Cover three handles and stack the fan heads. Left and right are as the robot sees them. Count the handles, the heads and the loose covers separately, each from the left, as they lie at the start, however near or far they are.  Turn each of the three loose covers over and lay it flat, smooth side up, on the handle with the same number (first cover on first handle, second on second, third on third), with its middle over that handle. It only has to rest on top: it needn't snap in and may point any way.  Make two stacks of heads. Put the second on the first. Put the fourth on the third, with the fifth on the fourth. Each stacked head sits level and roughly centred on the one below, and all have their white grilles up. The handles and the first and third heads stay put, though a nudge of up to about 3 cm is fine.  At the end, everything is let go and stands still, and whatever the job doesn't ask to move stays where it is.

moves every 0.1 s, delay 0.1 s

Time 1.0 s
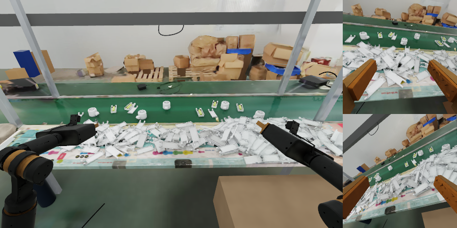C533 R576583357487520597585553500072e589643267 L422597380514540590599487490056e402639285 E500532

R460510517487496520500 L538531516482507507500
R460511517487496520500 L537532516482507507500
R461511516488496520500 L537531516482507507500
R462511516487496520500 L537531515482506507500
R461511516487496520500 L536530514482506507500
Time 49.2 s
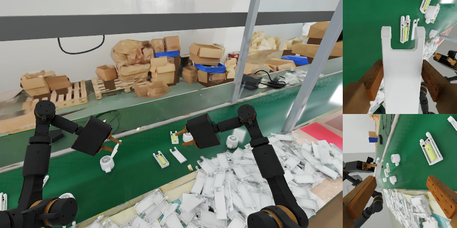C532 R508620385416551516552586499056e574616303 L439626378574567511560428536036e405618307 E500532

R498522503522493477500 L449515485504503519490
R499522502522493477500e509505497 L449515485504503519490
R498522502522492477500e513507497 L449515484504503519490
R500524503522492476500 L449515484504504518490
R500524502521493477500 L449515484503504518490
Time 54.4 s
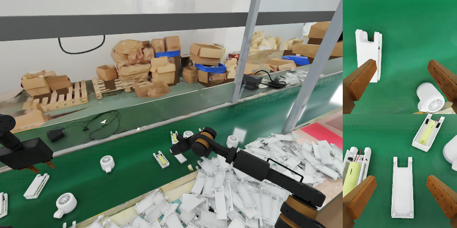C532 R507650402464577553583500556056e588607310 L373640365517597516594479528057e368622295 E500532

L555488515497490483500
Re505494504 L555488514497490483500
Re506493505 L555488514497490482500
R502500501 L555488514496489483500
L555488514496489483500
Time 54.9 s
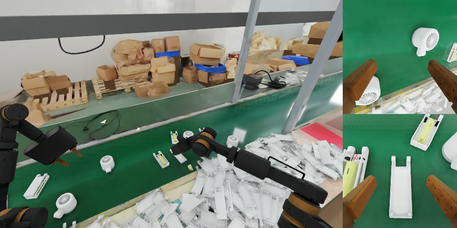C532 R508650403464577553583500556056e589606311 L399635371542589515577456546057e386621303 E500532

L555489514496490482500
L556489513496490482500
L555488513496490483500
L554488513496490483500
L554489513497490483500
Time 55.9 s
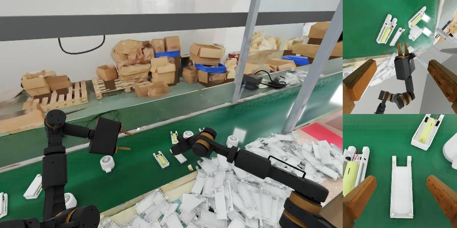C532 R508650403464577553583501556056e590605312 L457622386580551531513434574057e428620301 E500532

L524495505498495492500
L515497502498497495500
L507499501
hold
hold
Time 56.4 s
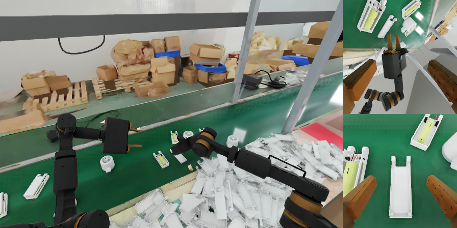C532 R508650403464577553583500556056e590605312 L466620388583543535501435576057e436619297 E500532

hold
R498502504
R495505508499501501500
R494512507
R496519506
R498518503
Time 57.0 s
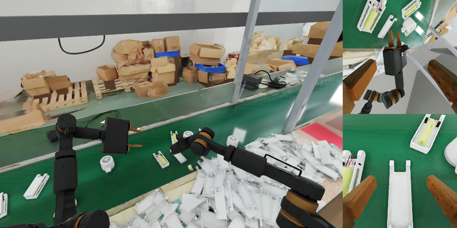C532 R507653406464577553584501555056e587604312 L466620388583543535501435576057e436619297 E500532

R500515501
R500511499
R500508499
R500505500
R500503500
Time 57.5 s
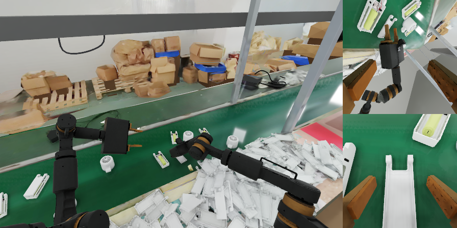C532 R506659407464577553584502555056e584605311 L466620388583543535501435576057e436619297 E500532

R500503500
R500503500
Re502496503
Re503495503
hold
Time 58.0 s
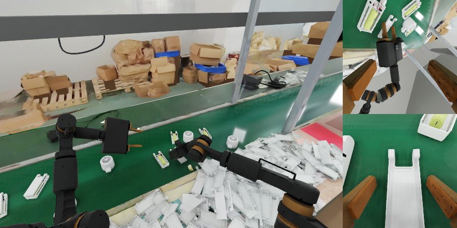C532 R505661406464577552583501555056e584605310 L466620388583543535501435576057e436619297 E500532

hold
hold
hold
R500499500500500500470
R500499500500500500470
R500500500500501500480
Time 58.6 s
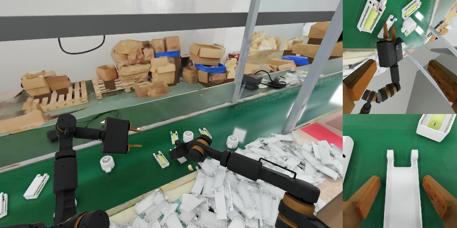C532 R506661406464577552583502555036e584605311 L466620388583543535501435576057e436619297 E500532

R500500500500501500491
R500500500500500500494
R500500500500500500494
R500500500500500500494
R500494500500500500504 L505500500
R500487500 L510500500
R499475500 L518500499501501500500
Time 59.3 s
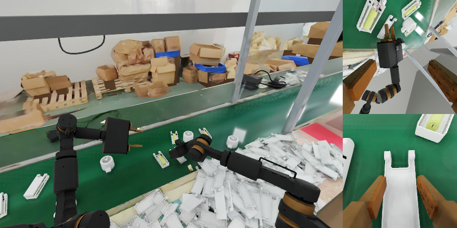C532 R506659406464577553584502555033e585604311 L468620388583543536501435576057e437619297 E500532

R500466500499501501500 L524500499
R497466498494506507500 L520500499
R494470496490511512500 L513500499
R492477494486515517500 L506500500
R490484493482518520500
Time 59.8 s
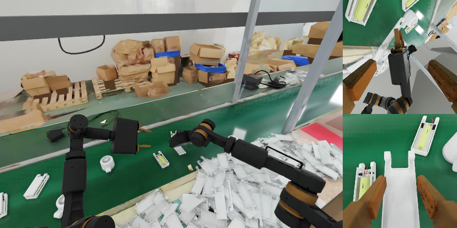C532 R505644405460578548589519542033e586599314 L476620388583543535501435576057e441618295 E500532

R489489493481519521500e489508495
R488491492481519522500e490513492
R488492491480519523500
R489493491481519521500
R500500500500500500500
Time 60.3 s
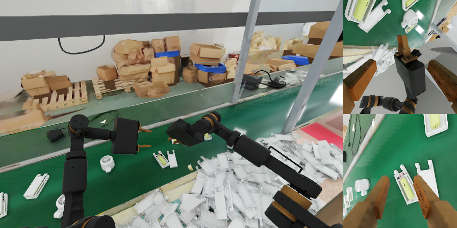C532 R498637401443573538575565488027e584602313 L477620388583543535501435576057e441618295 E500532

R500500500500500500500
R497497498494507507500
hold
hold
hold
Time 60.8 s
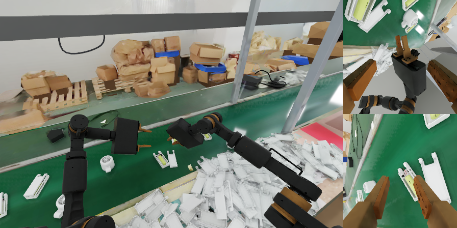C532 R498637400442572538575566488027e584603312 L477620388583543535501435576057e441618295 E500532

hold
R502499500498501502500 L501501501501501504492
R505497500496502504500 L501502502502503507492
R511494501491504509500 L503502505505506515500
R515491502487506514500 L504504508507508522500
R521488503484508519500 L505504510509510527500
R525486502481510522500e515512497 L505505511510511532500
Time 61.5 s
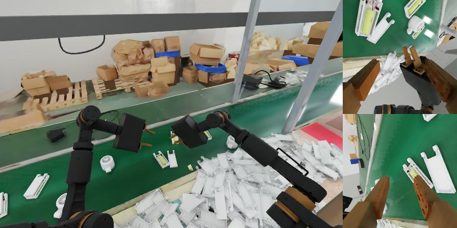C532 R502633400432566531560575473027e588604312 L479623390572562532527433569049e439615300 E500532

R526486502480510522500e514512496 L506505511510512533500
R524485502480510522500 L506503512510512532500
R525486503481510522500 L506503512510512533500
R525487503482509521500 L506504512510512533500
R520489502484508517500 L506504512510512533500
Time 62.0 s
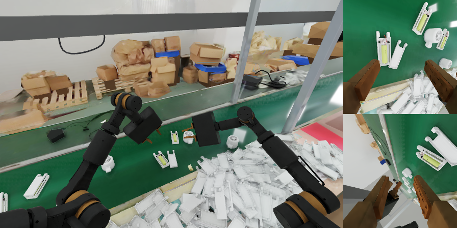C532 R516624401412540525515573434027e597611310 L481627397525590536581460543049e439603309 E500532

R516492502488506514500 L506504511510512533500
R511495501492504509500 L505502510508510527500
R507497501495503505500 L504503507506508522500
R503498501498501503500 L503501505505505514500
L503500503503503508500
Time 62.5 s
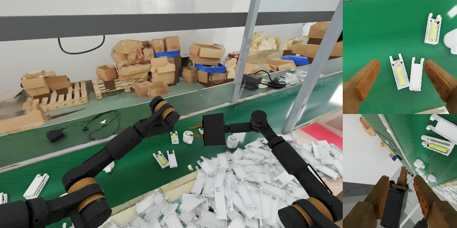C532 R522622402408530526499564423027e600614308 L483629402490587548597497525049e443594313 E500532

L500500502501502504500
hold
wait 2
B500497495
B500494490
B500492486
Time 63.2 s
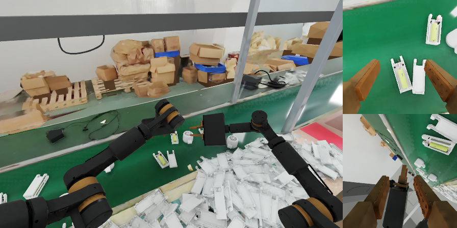C532 R522622402408530526499564423027e601614307 L484629402488587549597501523049e445593313 E500532

B500491484
B500491482
B500490482
B500490482
B499492487
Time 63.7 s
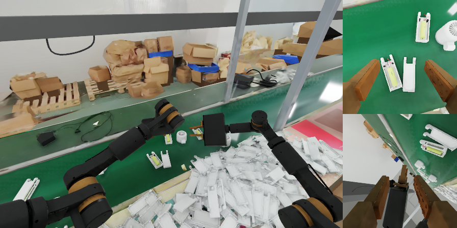C533 R522623403408530527498564423027e600616309 L484630404488587549597501523049e443594314 E500532

B499495492
hold
hold
hold
hold
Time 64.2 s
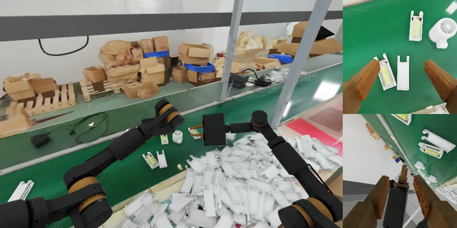C533 R521620402409530528497564423027e599614305 L483628403489587549598501521049e441592314 E500532

hold
R503500495 L501506499
R506500491 L501512499
R512501483 L502526498
R517501475 L503537497
R517500474 L502538496
R517501476 L501536496
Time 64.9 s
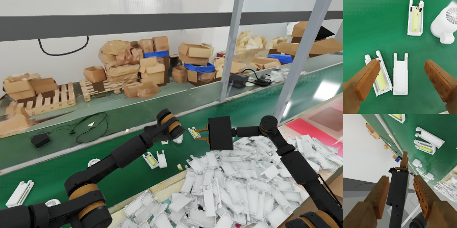C532 R526620392408529527497564423027e603620299 L484638400490586550598500521049e441596310 E500532

R512501483 L501526497
R507501490 L501517497
R503501495 L500507499
hold
hold
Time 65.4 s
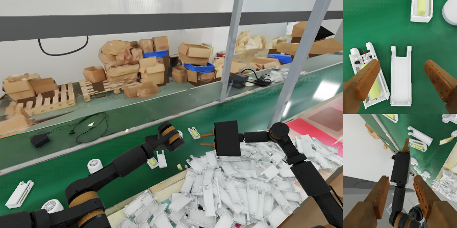C532 R530620385408529527498564423027e607625293 L484648399489587549598501521049e441601308 E500532

hold
L500507503
L499514506500501501500
L498519505
L499522503
L500518500
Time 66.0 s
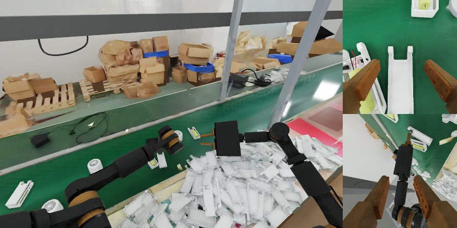C532 R530620385408529527498564423027e607625293 L484656402489586549598501520049e441600308 E500532

L499513499
L500508500
L500505500
L500503500
L500503500
